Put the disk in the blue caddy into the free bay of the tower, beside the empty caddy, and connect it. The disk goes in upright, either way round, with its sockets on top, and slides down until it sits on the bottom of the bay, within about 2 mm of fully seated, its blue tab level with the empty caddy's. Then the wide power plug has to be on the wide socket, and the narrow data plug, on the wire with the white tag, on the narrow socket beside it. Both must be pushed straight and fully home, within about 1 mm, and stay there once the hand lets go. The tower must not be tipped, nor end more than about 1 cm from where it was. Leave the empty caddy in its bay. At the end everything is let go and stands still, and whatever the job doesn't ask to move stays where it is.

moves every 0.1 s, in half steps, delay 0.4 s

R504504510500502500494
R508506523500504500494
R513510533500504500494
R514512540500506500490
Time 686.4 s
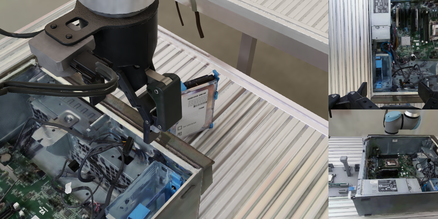C547 R488603335497600499426499567083

R517512542
R517512545499506499500
R517512545500506497500
R518512547500506497500
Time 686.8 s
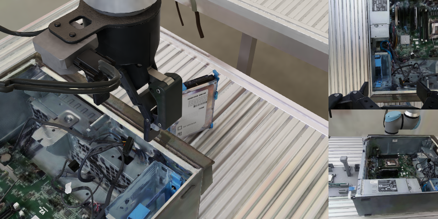C547 R489604337497600499426498568078

R518512547501506499500
R518512547500506500500
R518512547500506500500
R517512545500506500500
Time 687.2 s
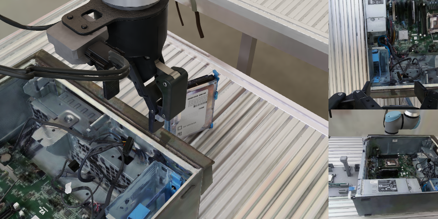C547 R491606342497600499428498570073

R517514545499506499500
R517514545499506499500
R515514547499506499500
R517512548500506497500
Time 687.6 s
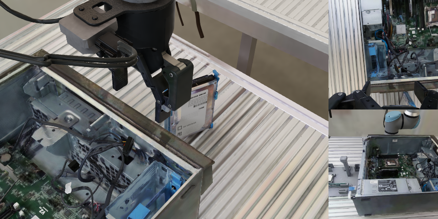C547 R493607347497600499430498571073

R517512548501506499491
R518512547501506499491
R518512547500506500491
R517512545500506500490
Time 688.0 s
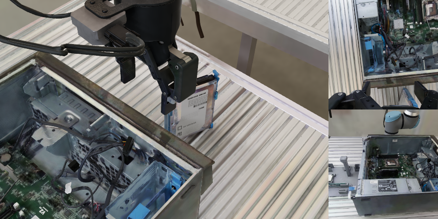C547 R495610353497600499432499573073

R517514545500506500500
R517516545500506500500
R517516545500506500500
R518516547500506500500
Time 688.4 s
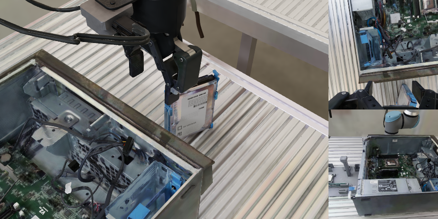C547 R497611358498600499434499575066

R518516547500506500494
R518516547501508499494
R518516547501508499494
R518516547501506499490
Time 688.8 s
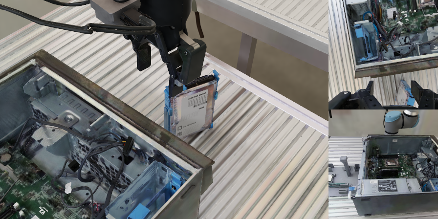C547 R499612363498600499436499577064

R518516547500506500500
R518516547500506500500
R517516545500506500500
R517516545499506499500
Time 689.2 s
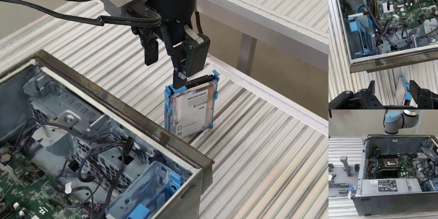C547 R501614368498600500438499578058

R513512535
R513512535500504500500
R513514535500506500500
R514516540
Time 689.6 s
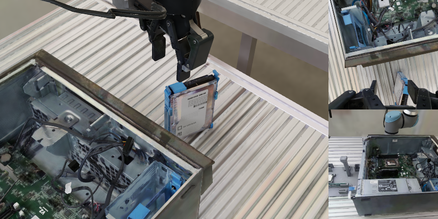C547 R503616374498600500440499580054

R517516542500506500500
R517518545500506500500
R517518545501506499500
R517518545501506499500
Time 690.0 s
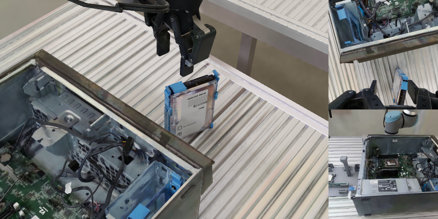C547 R505617378499600500442500581054

R517518545501506499500
R517520542500506500492
R517524542500506500492
R515526541500506500492
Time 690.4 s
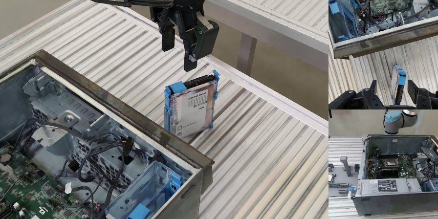C547 R507619383499600500444500583054

R514530540500506500490
R514530540500506500500
R514532540500506500500
R516532538500506500500
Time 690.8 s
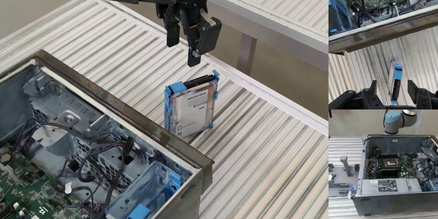C547 R509621388499600500446500584051

R514530537500506500500
R511534528500506500500
R507534521
R504536513
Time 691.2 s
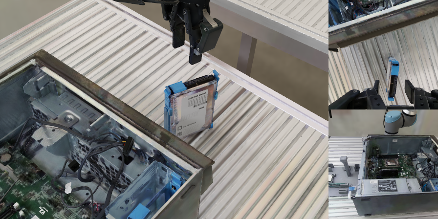C547 R510625393499600500448500585044

R503534508500504500500
R501532507
R501530504
R501526504
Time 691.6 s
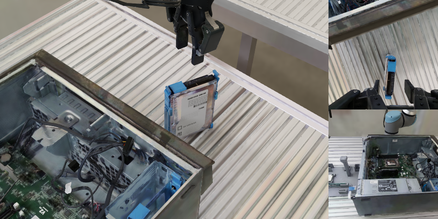C547 R512629396499600500450500587044

R501524504
R500522503
R500520503501502499500
R500518503
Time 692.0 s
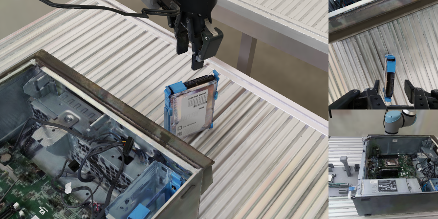C547 R512633397499600500451500587044

R500518503
R500516503
R501514501
R500512500
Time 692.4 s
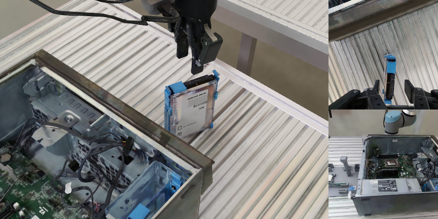C547 R512635397499600500452500588044

R500512500
R500510500
R500510500
R500510500
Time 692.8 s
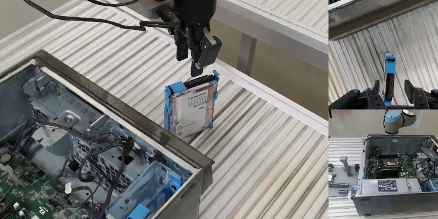C547 R512637398500600500452500588044

R501510501
R501510501500502500500
R501510501
R501510501
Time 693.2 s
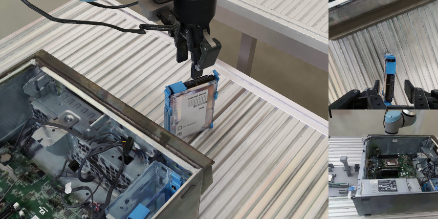C547 R512638398500600500452500588044

R500510500
R499510501
R499508501
R499506501
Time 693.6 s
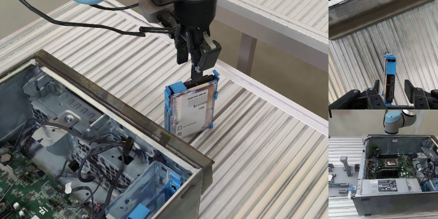C547 R512639398500600500453500588044

R501504501
hold
hold
hold
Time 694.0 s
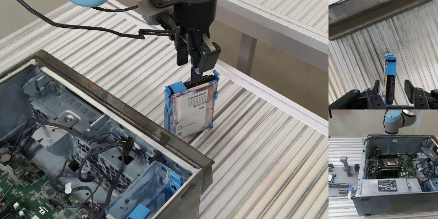C547 R512640398500600500453500588044

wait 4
R501508499499502499500
R503516500
R503522500500504500500
R503526500
R501528499
R500526500500504500500
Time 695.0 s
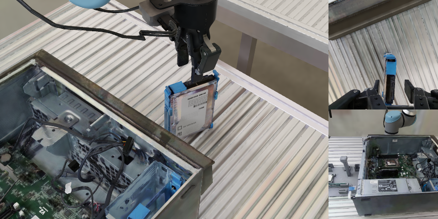C547 R513640398500600500453500588044

R500526500
R500524500
R500522500
R500520500
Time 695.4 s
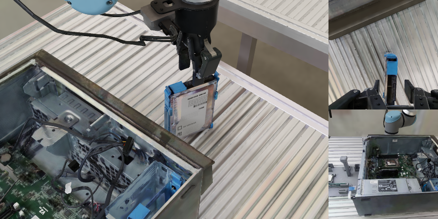C547 R513643398500600500454500589044

R499518501
R499516501
R497514500
R497514500
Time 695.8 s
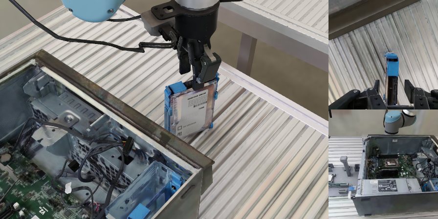C547 R514645398501600500455500589044

R497514500
R497512500
R497512500
R497512500
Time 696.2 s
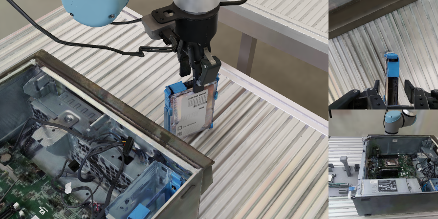C547 R514647398501600500455500589044

R497510500
R497510500
R497510500
R497510500
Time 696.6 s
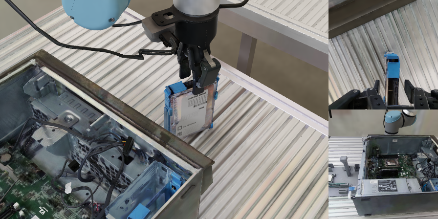C547 R514648398501600500455500589044

R497512500
R497512500
R497510500
R497508500500502503460
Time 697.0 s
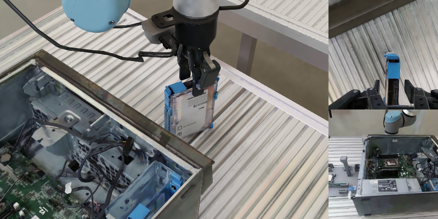C547 R514649398501600500455500589044

R499506499500502503460
R499504499500502503460
hold
R499502499500500500468
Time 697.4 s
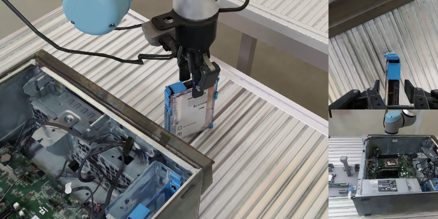C547 R514650398501600500455500589044

R497502500500500500476
R497502500500500500476
R497502500500500500476
hold
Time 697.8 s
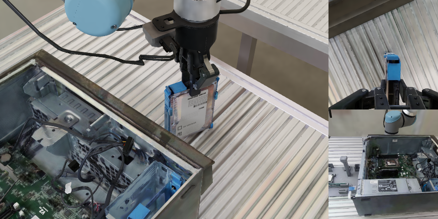C547 R514651398500600500456500590024

hold
hold
hold
hold
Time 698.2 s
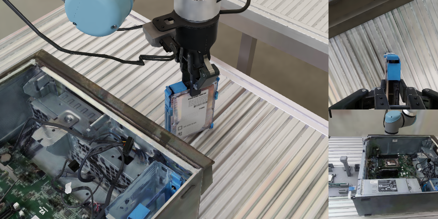C547 R514651398500600500456500590024

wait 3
R497456500
R497412500
R504370496
R513338490
R538346468
R564362445
R567400439
R562436444
R552464451
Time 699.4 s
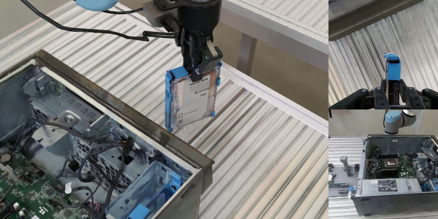C547 R514639397499600500456499590024

R545480458
R541488462
R540492463
R538494465
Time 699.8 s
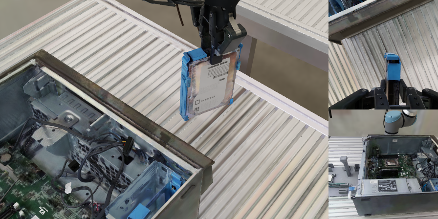C547 R522625392500600500456500590024

R531494469
R545466458
R559438446
R554398449
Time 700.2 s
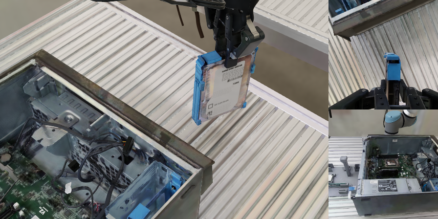C547 R527623387500600500456500590024

R542366458
R511348460500496500490
R483340458500492500490
R468374459500490500490
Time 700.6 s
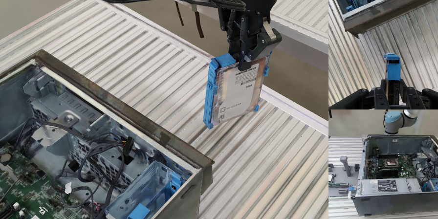C547 R532620383500600500456500590024

R460410458500488500490
R458442460500488500490
R459460462499490499490
R459472465499490499490
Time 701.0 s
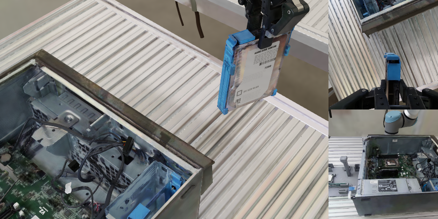C547 R535604378500600500455500589024

R459480465499490499490
R459484465500490500490
R468486470500492500490
R468488470500492500490
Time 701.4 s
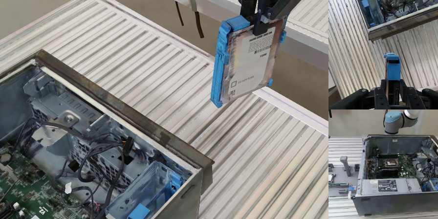C547 R531595373499600500450500587024

R466490469500492500490
R463492469500492500490
R460494466499492499490
R460494466499492499490
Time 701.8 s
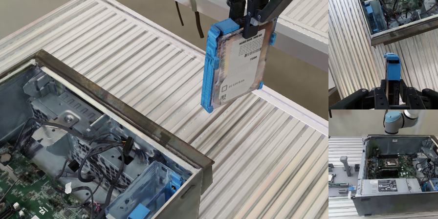C547 R527594369499600500447500585024

R459496465499492499490
R459496465499492499490
R466496469500492500490
R466494469500492500490
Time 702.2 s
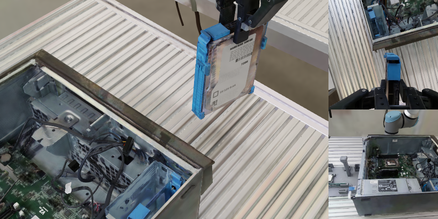C547 R522593365499600500444499583024

R465494467500492500490
R462494467501492499490
R460496466500492497490
R460496466500490497490
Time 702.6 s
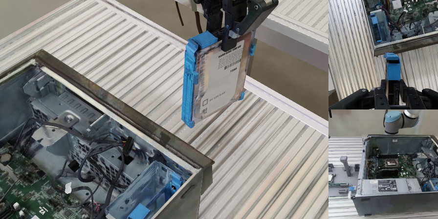C547 R518593362499600500441500581024

R460496466499490499490
R460496466500490500490
R465496470500492500490
R465496470500492500490
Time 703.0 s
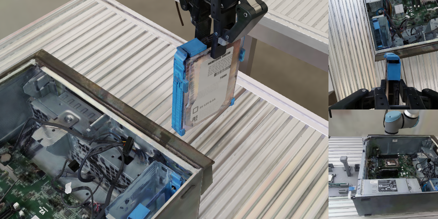C547 R514593358500600500438500579024

R463496469500492500490
R462494467499492499490
R460494466499492499490
R460494466499492499490
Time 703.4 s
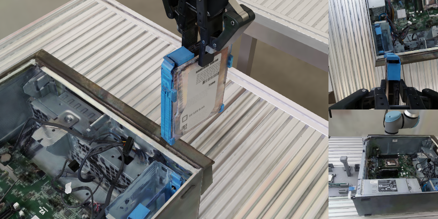C547 R510593354499600500435499576024

R459496465500492500490
R459496465500490500490
R466496469500492500490
R466498469500492500490
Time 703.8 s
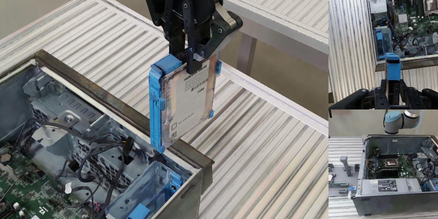C547 R506593351500600500432500574024

R465500470500492500490
R463502469499492499490
R462504467499492499490
R460504466499490499490
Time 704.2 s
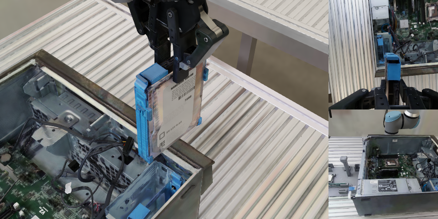C547 R502593347499600500430499571024

R460504466499490499490
R462504467500490500490
R465504470500492500490
R472510477
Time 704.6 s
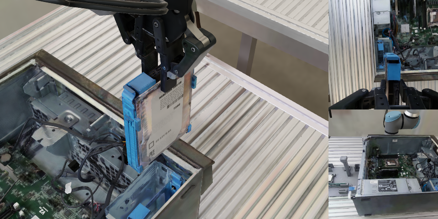C547 R498594343500600500427500569024

R480514483
R484520487
R489520491
R490520493
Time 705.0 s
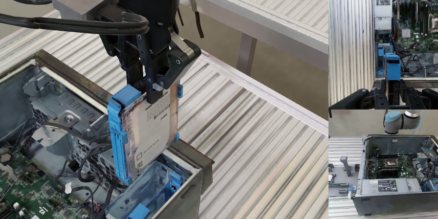C547 R494595340500600500425499566024

R492520494
R492518494
R492516494
R493514496
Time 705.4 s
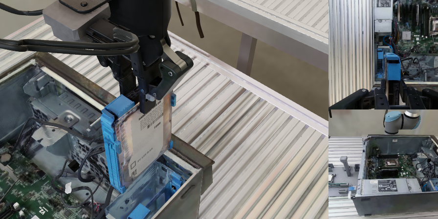C547 R492597338499600500424499565024

R493512496499498499490
R493510496
R494510497
R496508496
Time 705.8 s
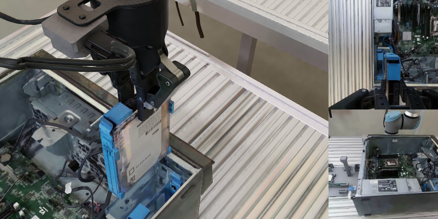C547 R492600338499600500424499565024

R496506496
R496506496
R494506497
R494506497
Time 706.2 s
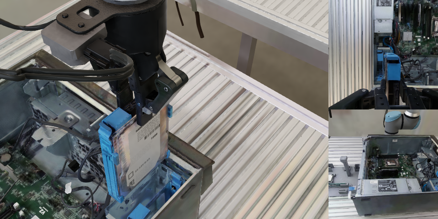C547 R491602338500600500424500565024

R494504497
R494504497
R494504497
R494504497
